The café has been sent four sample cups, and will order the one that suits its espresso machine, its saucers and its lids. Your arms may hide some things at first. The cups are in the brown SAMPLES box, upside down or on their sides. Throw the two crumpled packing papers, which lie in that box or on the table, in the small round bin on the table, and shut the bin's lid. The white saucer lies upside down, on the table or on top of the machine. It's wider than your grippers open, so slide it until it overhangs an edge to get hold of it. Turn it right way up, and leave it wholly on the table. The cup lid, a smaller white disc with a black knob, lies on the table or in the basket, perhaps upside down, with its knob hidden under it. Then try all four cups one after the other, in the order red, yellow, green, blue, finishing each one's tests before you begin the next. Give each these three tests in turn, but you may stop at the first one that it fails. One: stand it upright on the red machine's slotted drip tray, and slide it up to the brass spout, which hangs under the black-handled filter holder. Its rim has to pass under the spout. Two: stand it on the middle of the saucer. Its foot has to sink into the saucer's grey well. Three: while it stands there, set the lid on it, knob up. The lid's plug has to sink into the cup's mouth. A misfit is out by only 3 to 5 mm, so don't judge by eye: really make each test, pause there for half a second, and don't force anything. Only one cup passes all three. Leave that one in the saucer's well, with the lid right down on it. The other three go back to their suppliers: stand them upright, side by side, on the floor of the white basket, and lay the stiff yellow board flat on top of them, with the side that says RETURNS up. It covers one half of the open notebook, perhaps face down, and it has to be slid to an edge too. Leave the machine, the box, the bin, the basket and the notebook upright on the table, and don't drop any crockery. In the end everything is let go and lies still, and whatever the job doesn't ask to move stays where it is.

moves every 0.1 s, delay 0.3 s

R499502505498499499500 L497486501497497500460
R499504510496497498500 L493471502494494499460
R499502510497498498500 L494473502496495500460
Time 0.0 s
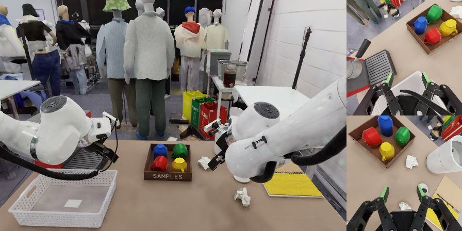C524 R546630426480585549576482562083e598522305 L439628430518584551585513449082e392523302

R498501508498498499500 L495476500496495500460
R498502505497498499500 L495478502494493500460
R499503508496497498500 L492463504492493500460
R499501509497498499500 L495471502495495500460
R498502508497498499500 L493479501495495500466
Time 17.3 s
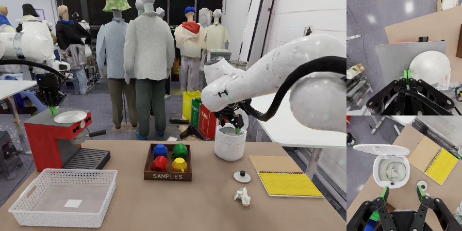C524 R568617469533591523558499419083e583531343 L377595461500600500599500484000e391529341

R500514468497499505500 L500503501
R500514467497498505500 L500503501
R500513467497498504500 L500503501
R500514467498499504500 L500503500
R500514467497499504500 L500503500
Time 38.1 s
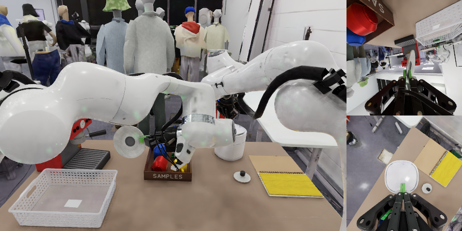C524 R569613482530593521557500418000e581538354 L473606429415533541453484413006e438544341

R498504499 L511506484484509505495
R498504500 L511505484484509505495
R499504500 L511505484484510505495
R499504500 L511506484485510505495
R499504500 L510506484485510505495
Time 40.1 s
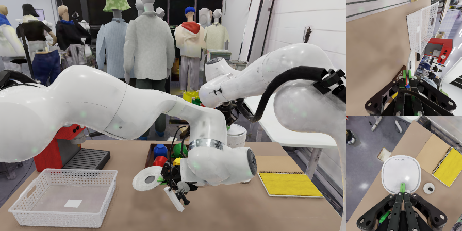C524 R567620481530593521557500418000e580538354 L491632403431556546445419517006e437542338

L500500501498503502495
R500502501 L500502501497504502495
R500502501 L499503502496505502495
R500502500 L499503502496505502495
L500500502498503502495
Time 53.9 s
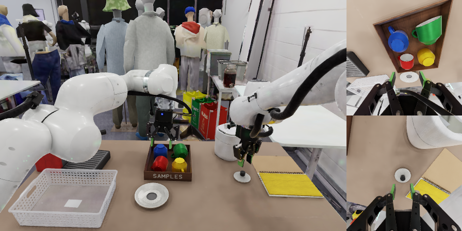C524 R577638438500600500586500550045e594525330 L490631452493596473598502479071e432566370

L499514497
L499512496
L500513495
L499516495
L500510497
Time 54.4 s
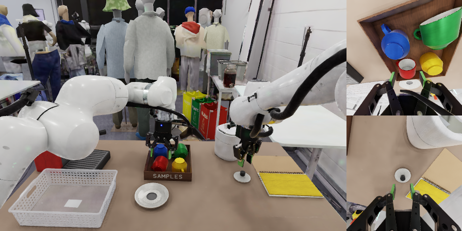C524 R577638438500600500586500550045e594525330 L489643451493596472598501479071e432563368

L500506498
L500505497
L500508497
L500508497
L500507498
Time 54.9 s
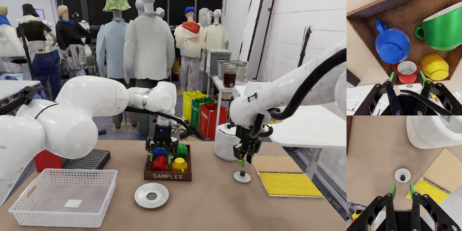C524 R577638438500600500586500550045e594525330 L489648449493596472598501479071e432562367

L500507497
L500505498
L501502498500500499460
L501499499500500499460
L500499499500500499460
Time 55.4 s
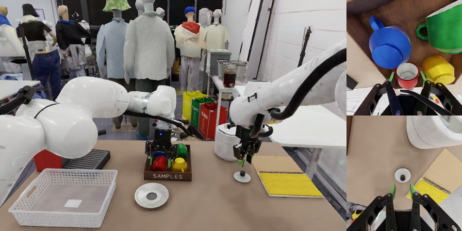C524 R577638438500600500586500550045e594525330 L489652448493596472598501479071e432561367

L500500500500500500460
L500500500500500500460
L500500500500500500460
hold
hold
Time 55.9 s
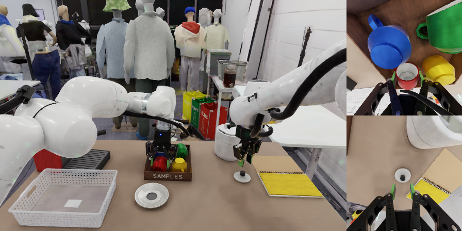C524 R577638438500600500586500550045e594525330 L489652448494596472598500479062e431561367

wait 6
L501486504
L502472508
L501453505
L500447500
L494454495504497502490
L487462494508494505490
L481485495511491507490
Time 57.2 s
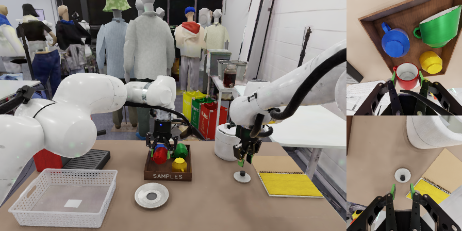C524 R577638438500600500586500550045e594525330 L489639450494596473598500479062e431560366

L480499498513490508490
L479509502514490508490
L479505501514490508490
L479500501514489508490
L478501501514490508490
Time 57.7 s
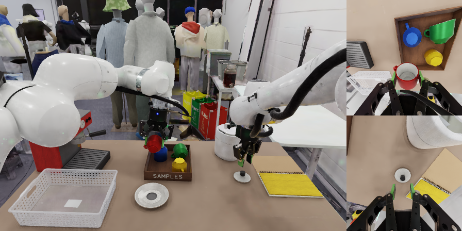C524 R577638438500600500586500550045e594525330 L481627449486598488599513494062e427547357

L479504501513490508490
L478503502513490508490
L478501502514489508490
L479502502514489508490
L479502501514490508490
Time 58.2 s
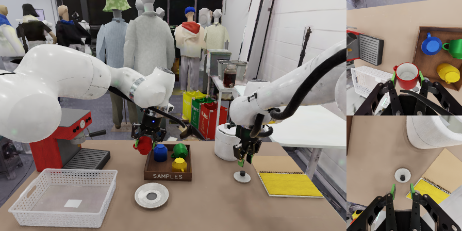C524 R577638438500600500586500550045e594525330 L471628450472596508595526518062e424539347

L478502502514490508490
L478501502514490508490
L478501501513490508490
L479500502514489508490
L478501502514489509490
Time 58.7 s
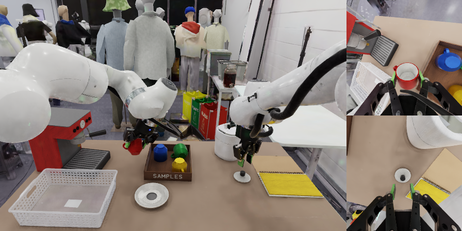C524 R577638438500600500586500550045e594525330 L459629452456586525585531543062e423536342

L479501502514490509490
L479502502513489509490
L478501502513489508490
L478500503514489508490
L479500502514490508490
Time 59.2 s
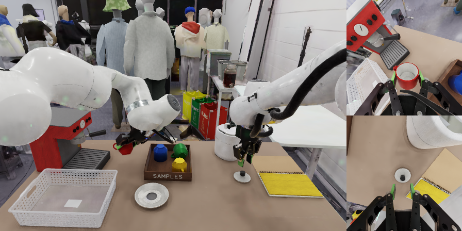C524 R577638438500600500586500550045e594525330 L449629453438571534569529566062e425536340

L479501501513490509490
L479500502513489509490
L479500503514489509490
L480500503514489509490
L480500502513489509490
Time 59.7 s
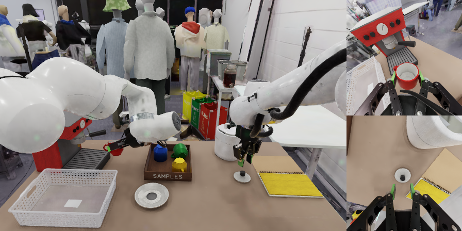C524 R577638438500600500586500550045e594525330 L437630454422552536551519584062e430539342

L477503503511491507490
L477505504509493505490
L478507503507495504490
L486503502504497503490
L491504501
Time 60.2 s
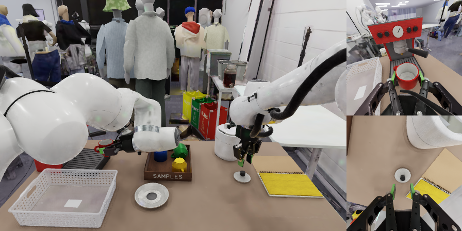C524 R577638438500600500586500550045e594525330 L426631455410533530533505594062e437546345

L491503501
L489504502
L491504502
L493503501
L494502500
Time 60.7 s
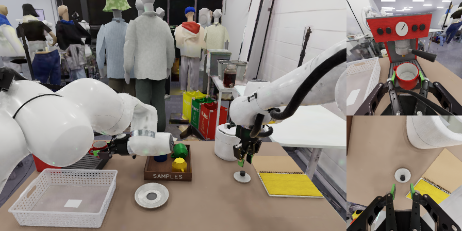C524 R577638438500600500586500550045e594525330 L420634456408528528530501595062e438548347

L493503501
L493503501
L495501501
L498500500
hold
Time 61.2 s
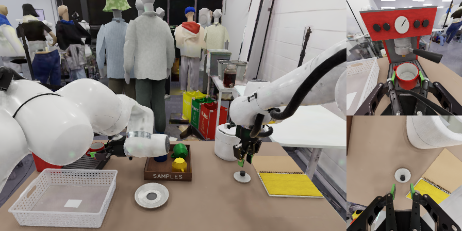C524 R577638438500600500586500550045e594525330 L416636456408528528530501595062e438548348

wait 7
L497506501
L494513502
L487513504
L483509504
L482501504
L482501503
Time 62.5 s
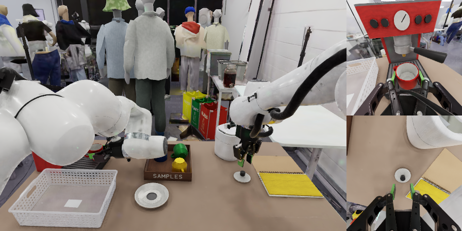C524 R577638438500600500586500550045e594525330 L414639457408528528530501596062e438548349

L486501503
L491501502
L490501502
L487501502
L486501503
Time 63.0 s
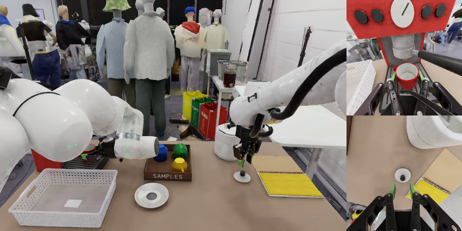C524 R577638438500600500586500550045e594525330 L405640458408528528529501596062e436548350

L493501502
L496501501
L495501501
L492501501
L491501502
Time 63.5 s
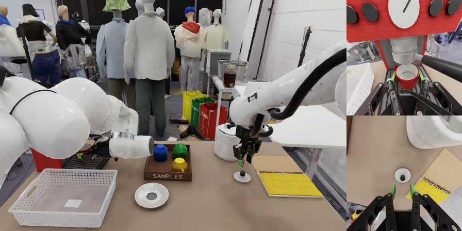C524 R577638438500600500586500550045e594525330 L401640459408528528529501596062e434547351

L492501502
L495501501
L498501501501501500514
L500501500501501500508
L500501500500500500508
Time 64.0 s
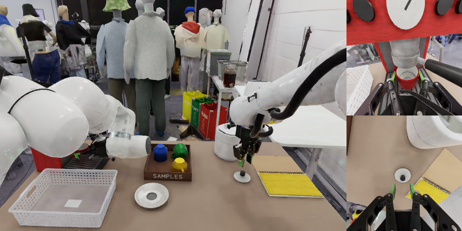C524 R577638438500600500586500550045e594525330 L397640460408528528529501596062e433547351

hold
hold
hold
hold
hold
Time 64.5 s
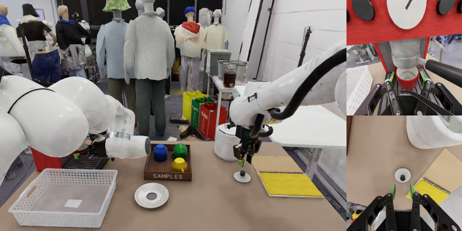C524 R577638438500600500586500550045e594525330 L397640460408528528530501596070e433546351

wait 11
L500500500500500500460
L500500500500500500460
L500500500500500500460
L500500500500500500460
L500500500500500500460
L500500500500500500460
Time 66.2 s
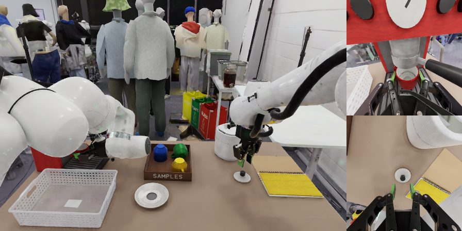C524 R577638438500600500586500550045e594525330 L397640460408528528529501596062e433547351

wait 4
L513500498
L526499496
L538499494
L538499493
L521499496
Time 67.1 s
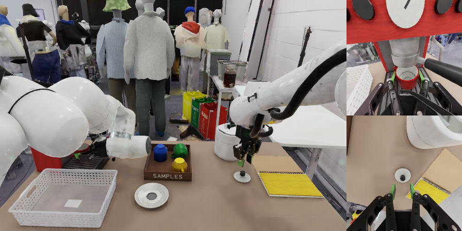C524 R577638438500600500586500550045e594525330 L400640459408528528530501596062e434547351

L520495497
L525491496
L529489495
L529488490501501501490
L525489489501502501490
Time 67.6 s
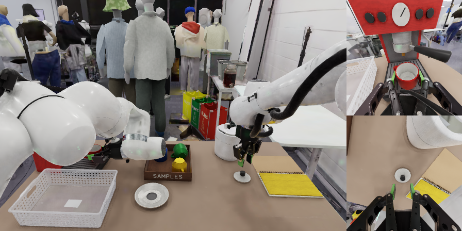C524 R577638438500600500586500550045e594525330 L414640457408529528530501595062e438549349

L530485486500503500490
L520488489
L516491486500503500490
L516492483500506500490
L526487475501508500490
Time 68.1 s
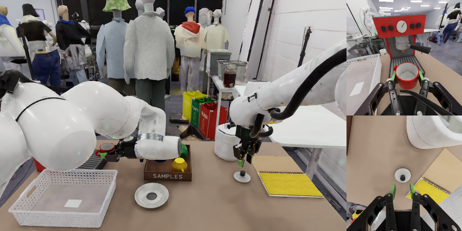C524 R577638438500600500586500550045e594525330 L430634452409528532533500594062e441548345

L517488481501505501490
L512491485501504501490
L516494485500506500490
L527490475501508500490
L517489481501505501490
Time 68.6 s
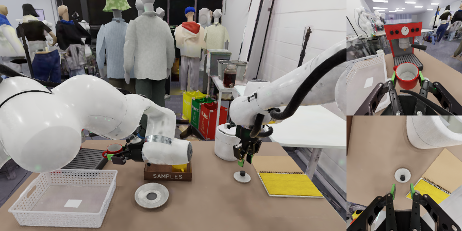C524 R577638438500600500586500550045e594525330 L440630443412528539541501591062e439543338

L513494484501505501490
L517498484500506500490
L527495474500508500490
L517493481501505501490
L513498485501505500490
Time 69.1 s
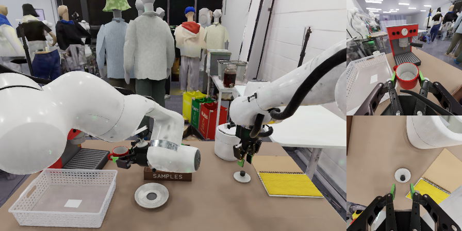C524 R577638438500600500586500550045e594525330 L448628436416528546548501587062e437540333

L517503484501506500490
L527502474501508500490
L517498482501505501490
L513501486500504500490
L516505485500506500490
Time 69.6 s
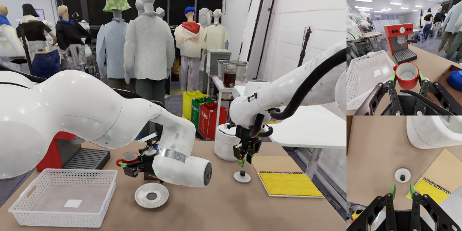C524 R577638438500600500586500550045e594525330 L461628424423529557560501580062e436538328

L526507474501508500490
L517503481502505501490
L514503487501504500490
L518507486500505499490
L527509475500508500490
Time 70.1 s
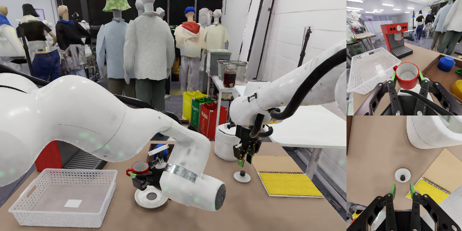C524 R577638438500600500586500550045e594525330 L471630414429528564567501574062e438537324

L517504481501505501490
L514504486501504500490
L516505488500505500490
L521506481501506500490
L516504483502505501490
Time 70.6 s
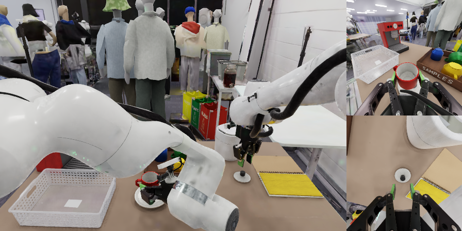C524 R577638438500600500586500550045e594525330 L481634404435528571574501567062e441539320

L508501493
L507500496500502500490
L508500495
L508501493501503500490
L506501494
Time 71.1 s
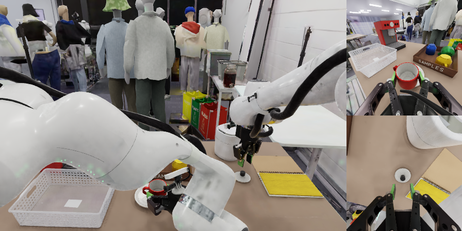C524 R577638438500600500586500550045e594525330 L488637398441528576579501561062e443540318

L505500495
L505500496500502500490
L505500496
L505500495
L502499497
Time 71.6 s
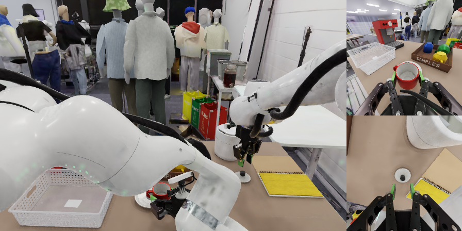C524 R577638438500600500586500550045e594525330 L492638395443528577581501559062e444541317

hold
hold
L500498500
L500498500
hold
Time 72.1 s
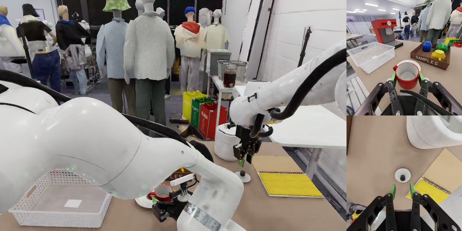C524 R577638438500600500586500550045e594525330 L493639393444528578582501558062e444541316

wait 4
L492502512
L484505525
L479508533
L482507529
L488504520
L490503515
L492505513
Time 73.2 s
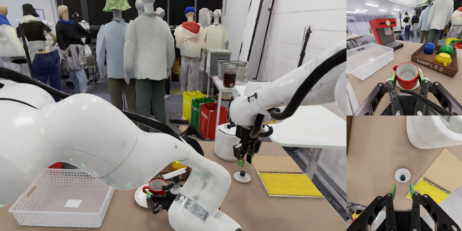C524 R577638438500600500586500550045e594525330 L488640402444528578581501559062e443540319

L493506511
L496506508
L497506506
L498504504
L499505502
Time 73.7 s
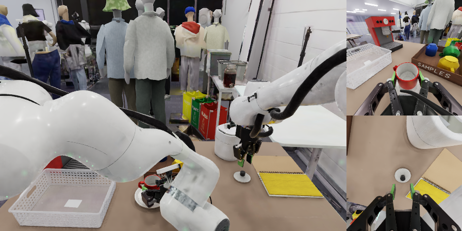C524 R577638438500600500586500550045e594525330 L482642410444528578581501558062e442540322

L500507501
L500509501
L500509502
L501505502500500499514
L501502502500500499514
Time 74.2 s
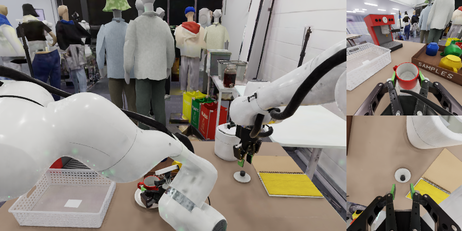C524 R577638438500600500586500550045e594525330 L481645411444528578581501558062e443541322

L501501501500500500514
L500501500499500500508
hold
hold
hold
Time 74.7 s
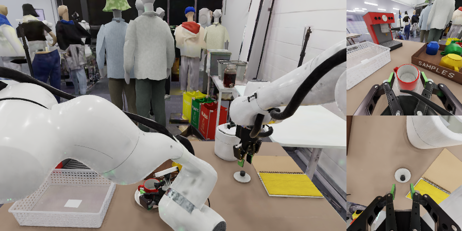C524 R577638438500600500586500550045e594525330 L481646412444528578581500558076e443542323

hold
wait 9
R500502500 L505488493
R500504500502500501500 L510476487
R499505501 L512470483493503496500
R500505500502500502500 L510475485487506493500
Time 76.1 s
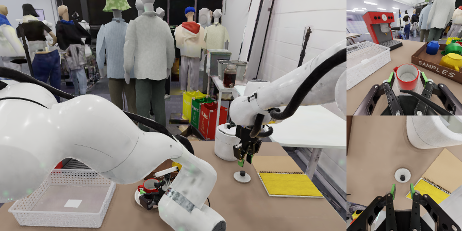C524 R577638438500600500586500550045e594525330 L482646411444529578581501558076e442541322

R499503500502500502500 L504483491484507490500
R500504500 L502487492484506491500
R500504499502500501500 L505492491484506492500
R499503500 L506490491485506492500
R499504500502500502500 L504489492484506491500
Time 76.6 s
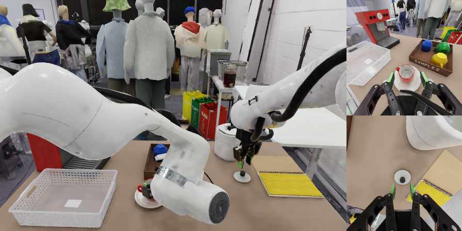C524 R577641439498600503587500550045e594525330 L487634405454548575586502551076e427531320

R499506499502500502500 L501489491484506490500
R500507499503500502500 L489492494485501490506
R500506499502500502500 L478494497485496490506
R500505500502500502500 L468497500487492490500
R500505500502500502500 L465497502489491490500
